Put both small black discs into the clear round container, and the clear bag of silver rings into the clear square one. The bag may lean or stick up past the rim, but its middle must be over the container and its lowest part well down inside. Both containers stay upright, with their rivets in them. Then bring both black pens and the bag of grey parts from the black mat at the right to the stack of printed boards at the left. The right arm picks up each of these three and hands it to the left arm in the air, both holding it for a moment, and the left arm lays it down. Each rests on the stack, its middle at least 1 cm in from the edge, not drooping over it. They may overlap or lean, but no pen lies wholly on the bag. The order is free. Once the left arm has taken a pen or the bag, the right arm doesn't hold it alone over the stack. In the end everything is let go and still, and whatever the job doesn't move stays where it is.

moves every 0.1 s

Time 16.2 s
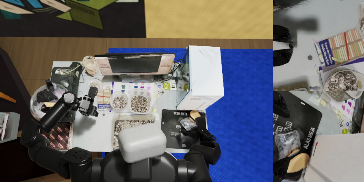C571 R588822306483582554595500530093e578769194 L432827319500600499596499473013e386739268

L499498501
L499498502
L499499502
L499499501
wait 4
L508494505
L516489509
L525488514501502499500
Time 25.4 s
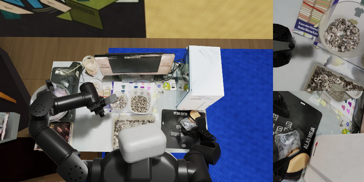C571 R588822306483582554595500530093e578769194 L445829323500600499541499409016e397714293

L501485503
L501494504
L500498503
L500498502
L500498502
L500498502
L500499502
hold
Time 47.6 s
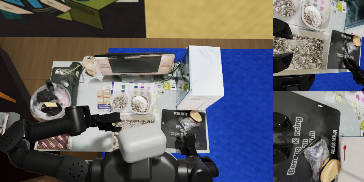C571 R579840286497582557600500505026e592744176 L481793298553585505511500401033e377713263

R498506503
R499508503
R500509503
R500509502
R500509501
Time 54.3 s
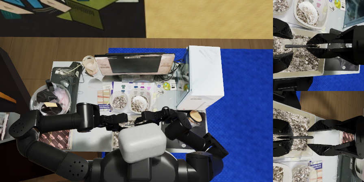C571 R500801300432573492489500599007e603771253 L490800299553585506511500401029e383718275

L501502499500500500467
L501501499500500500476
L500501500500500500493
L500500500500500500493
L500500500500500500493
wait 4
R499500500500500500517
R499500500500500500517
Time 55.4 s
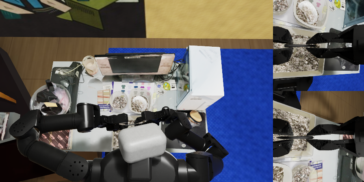C571 R500801300433573492489500599013e603771253 L491800298553585506511500401008e383718275

R500500500500500500515
R500500501500500500507
hold
hold
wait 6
L488502499
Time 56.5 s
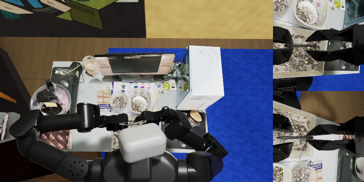C571 R500801300433573492489500599023e603771253 L490800299553585506511500401008e383718273

L477503499
L469505496
L467505495500499500493
L465506493500495500493
L465507492499493499493
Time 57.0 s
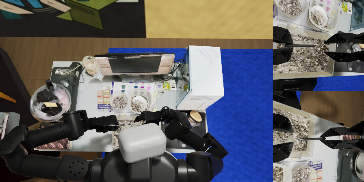C571 R500801300433573492489500599023e603771253 L474802297553585509514502401008e375715253

L466508491499490499493
L466509491500488499493
L467508490500487499493
L465509490499487499493
L466509491500487499493
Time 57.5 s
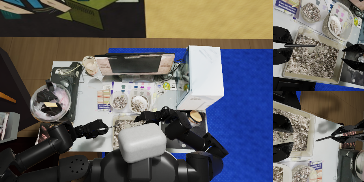C571 R500801300433573492489500599023e603771253 L458806294551583521534503406008e374709228

L465510491500486499493
L464509491500486499493
L464509492500486499493
L464510492500486499493
L464510492500486499493
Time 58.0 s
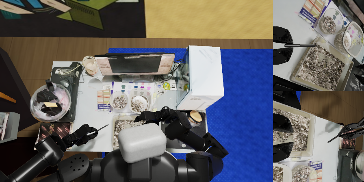C571 R500801300433573492489500599023e603771253 L441809290547582534555503417008e379701210

L463510492500486499493
L463510492500487499493
L464510492500487499493
L464509492500486499493
L464509492500486499493
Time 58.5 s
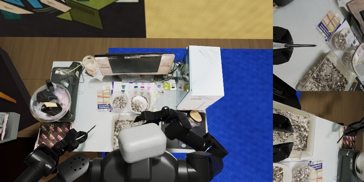C571 R500801300433573492489500599023e603771253 L424813286539580545573502432008e385698200

L464509493501487499493
L465509493501487499493
L465509492501486499493
L465508493501486499493
L465509493500487499493
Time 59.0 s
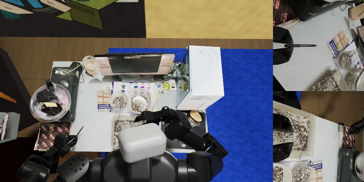C571 R500801300433573492489500599023e603771253 L407817283529579554587502451008e389698193

L465509493501487499493
L465508493501487499493
L465508492501486499493
L465508494501487499493
L466509494501487499493
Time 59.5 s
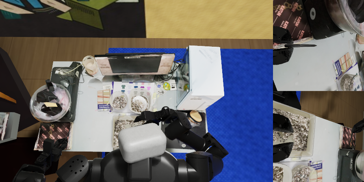C571 R500801300433573492489500599023e603771253 L390821279517577561596501472008e392702189

L466510494501488499493
L469516497501490499493
L472521500500493499493
L479526505500497500493
L482528507
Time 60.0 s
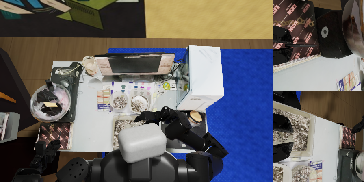C571 R500801300433573492489500599023e603771253 L375831278509577564599500485008e391710190

L488525506
L491521505
L497515503
L500511502
L502506500500500499515
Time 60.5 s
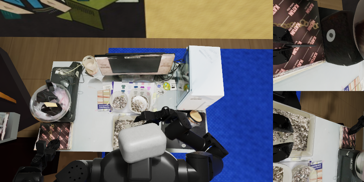C571 R500801300433573492489500599023e603771253 L372839280509577564599500485008e388718194

L501502501500500499515
L501500501500500500513
L501500500500500500506
L501500500
hold
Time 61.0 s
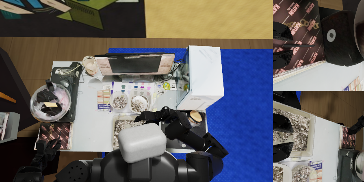C571 R500801300433573492489500599023e603771253 L372839280509577564599500486022e389717193

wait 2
L501489500
L503478500
L514466499
L526460497
L531459496
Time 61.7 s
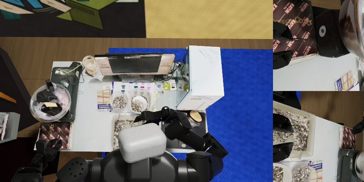C571 R500801300433573492489500599023e603771253 L379825279510577563599500485022e392707189

L531460496
L523470497
L516479498
L506490498
L502497499
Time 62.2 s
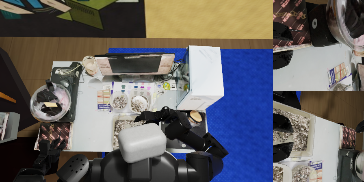C571 R500801300433573492489500599023e603771253 L388814278510577564599500485022e397697185

hold
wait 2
R503503501e502499498
R513511505501501498500e507497494
R529523510501501495500e514493488
R545534514502501492500e521488484
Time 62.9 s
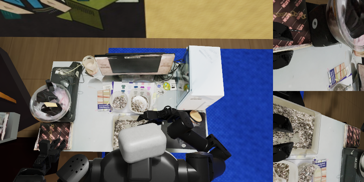C571 R507806303435576494488498599023e607769250 L388815278510577564599500485022e397697185

R559542515502501489500e526483480
R572546513502500487500e529479478
R583546508502499486500e530474477
R592544503502497485500e531470477
R596539498502495485500e530467480
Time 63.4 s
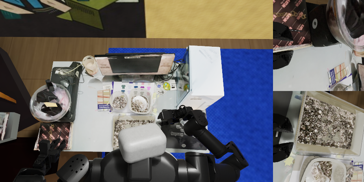C571 R544827310453588497482494598023e621757242 L388815278510577564599500485022e397697185

R597532494501494485500e527464484
R594523490500493485500e524464488
R586515489500492487500e521466492
R575508489499492489500e517469495
R562503490499493490500e513474498
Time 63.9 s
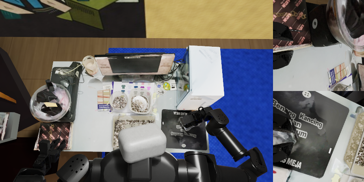C571 R585835307474596494467497594023e631741237 L388815278510577564599500485022e397697185

R546500492499495493500e509480499
R527500494499497496500e505487500
R512500497e502494501
R503500499
hold
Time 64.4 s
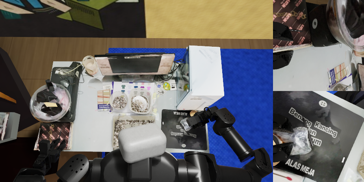C571 R595835306479597492463500593023e633737237 L388815278510577564599500485022e397697185

hold
hold
hold
R500502500500499500540
R500505502500499500540
R500506503500499500540
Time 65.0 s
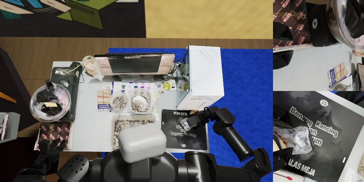C571 R595836307479598492462500593055e633738237 L388815278510577564599500485022e397697185

R499506503499498500540
R500506503499498500531
R500507503500499500520
R500507502500499500508
R499507502
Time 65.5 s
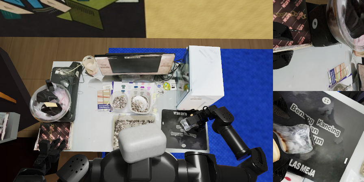C571 R595839308479597491460500592092e631742239 L388815278510577564599500485022e397697185

R499508501
R500510501
R499511500
R499511500
R499510500
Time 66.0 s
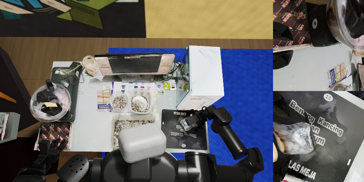C571 R595843308480597491460500592092e629745240 L388815278510577564599500485022e397697185

R499511500
R499511500
R499510499
R499506500500499500472
R499503500500499500472
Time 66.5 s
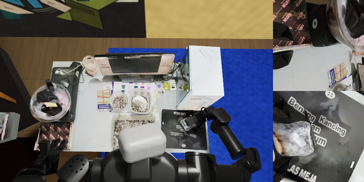C571 R595847308480597491459500591082e628747240 L388815278510577564599500485022e397697185

R499501500500500500476
R499501499500500500487
R499502499500500500489
R499502499500500500489
R499502499500500500489
R499495498
R499490497
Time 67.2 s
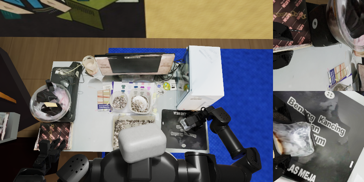C571 R595846308480597491459500591075e628747240 L388815278510577564599500485022e397697185

R500485497
R501489499
R501489496
R501488493
R501485493
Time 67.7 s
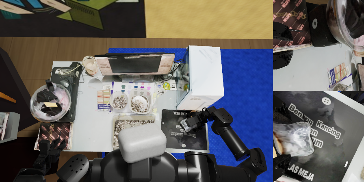C571 R595841306480597491459500591075e631741238 L388815278510577564599500485022e397697185

R500486493
R500486493
R501491496
R501491496
R500488494
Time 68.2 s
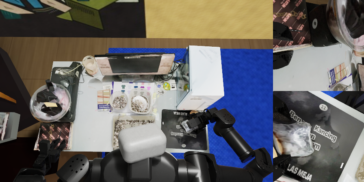C571 R595836303479597491459500591075e634735237 L388815278510577564599500485022e397697185

R500490496
R500496498
hold
hold
R500498501
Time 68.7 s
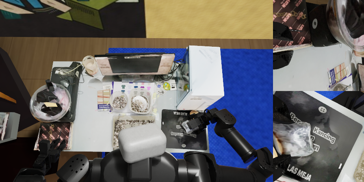C571 R595834302480597491459500591075e635732237 L388815278510577564599500485022e397697185

hold
hold
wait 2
R498500501e499502500
R491501504500503501490e498505500
R479501507501505503490e496511500
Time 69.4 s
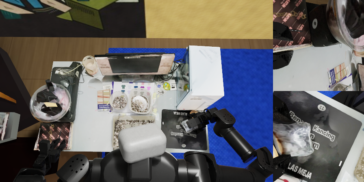C571 R594834303480598491461500592075e635732237 L388815278510577564599500485022e397697185

R466500509502507506490e494516500
R456499513502508508490e492520501
R448496515501509509490e490524505
R440492517501510510490e488527508
R432488517501509511490e486528511
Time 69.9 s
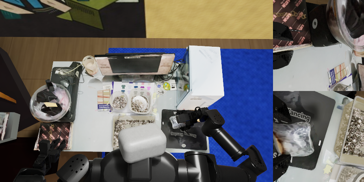C571 R570832309465594498479494598075e630744239 L388815278510577564599500485022e397697185

R426483515501508511490e483529515
R423478513500507511490e481529519
R421473509499505512490e479528522
R422469504499504511490e478526526
R425467499498502510490e477523528
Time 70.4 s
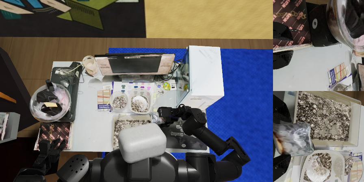C571 R533821312449586501494495600075e620757248 L388815278510577564599500485022e397697185

R430465493498499509490e477519530
R437466489498498507490e477515531
R445468485499497505490e478512530
R453471482499496504490e480509527
R462475482499496503490e482506524
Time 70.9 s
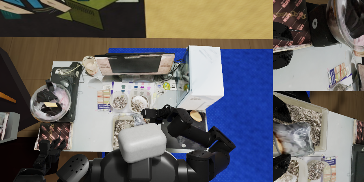C571 R507806305442581496492499600075e609763261 L388815278510577564599500485022e397697185

R471480484499497502490e485503520
R480486488500497502490e489502515
R488491492e494501509
R495496497e496500505
R497498499
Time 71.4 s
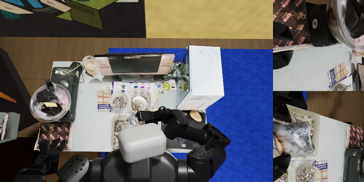C571 R501801300440580494489500599075e605764266 L388815278510577564599500485022e397697185

R498500499
R498500499
hold
hold
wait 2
L509496502500505500505
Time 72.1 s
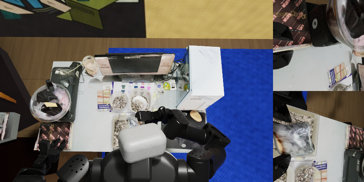C571 R500801300440580493489500599075e605764267 L388815278510577564599500485022e397697185

L519493504500509501505
L528490506500513501510
L533489507499516501508
L534488507499517501511
L535488508499516501508
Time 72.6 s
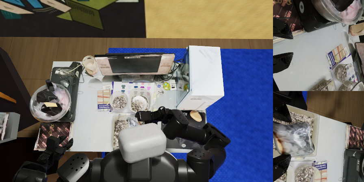C571 R500801300440580494489500599075e605764267 L402809281523578558592501462034e395692188

L535488507499516501512
L536488507499517501509
L534488507499517501512
L535488508499516501508
L535488508500516501512
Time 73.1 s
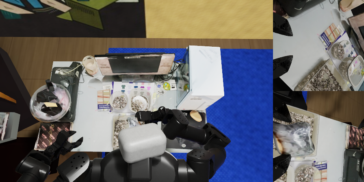C571 R500801300440580494489500599075e605764267 L419804285537579548578502438050e391689194

L536487507500517501509
L534488507499517501512
L535487507499517501508
L535487508500517501511
L536487508500517501508
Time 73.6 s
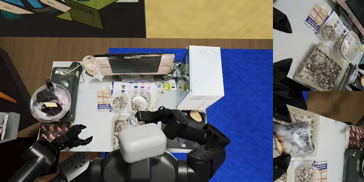C571 R500801300440580494489500599075e605764267 L435798289547581535558502418064e385691203

L535487507500516501512
L536486508500517500509
L536487508500517500512
L535487509500517501509
L536487508500517501512
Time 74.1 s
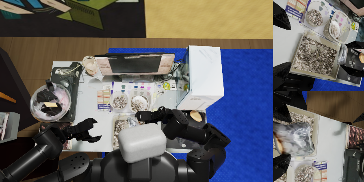C571 R500801300440580494489500599075e605764267 L452793292553583519533500406080e377697218

L536487509501516501508
L537490508501514500509
L538492507501512500506
L538496506500509500506
L538499506501507500500
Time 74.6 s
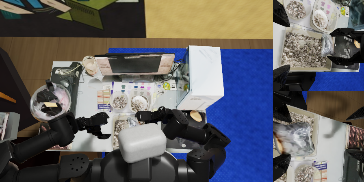C571 R500801300440580494489500599075e605764267 L469790295555583508514500401091e374708241

L537503505501504500500
L537505504
L537506504
L536506504
L533509504
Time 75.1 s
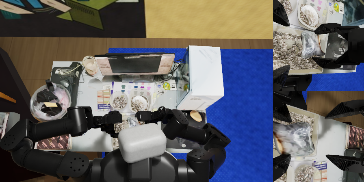C571 R500801300440580494489500599075e605764267 L487793298555583507512501401092e379718265

L528511503
L519510500
L514510499
L512510501
L510510500
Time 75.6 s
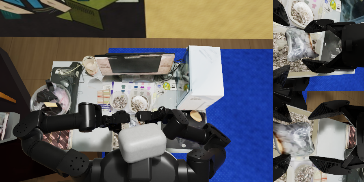C571 R500801300440580494489500599075e605764267 L495798299555583507512501401092e385724276

L508508500
L506506500
L505505500
L505504500
L505504501
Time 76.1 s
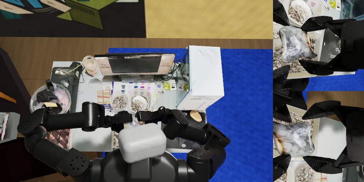C571 R500801300440580494489500599075e605764267 L498800299555583507512501401092e387727279

L504504501
L504505500
L504504500
L502502500500501500472
L501501501500500500472
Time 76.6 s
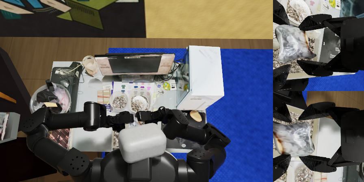C571 R500801300440580493489500599075e605764267 L499802299555583507511501401083e389728280

L500501501500500500476
L500501500500500500488
R499498500 L501501500500500500490
R499498499 L501501500500500500490
L500501500500500500490
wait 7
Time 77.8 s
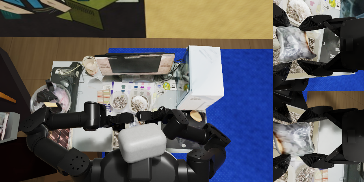C571 R500802300441580494489500599075e605764267 L499802299555583507511501401075e389728280

R499499500500500500518
R499499500500500500518
R499499500500500500515
R503504500499501499507
R504505501
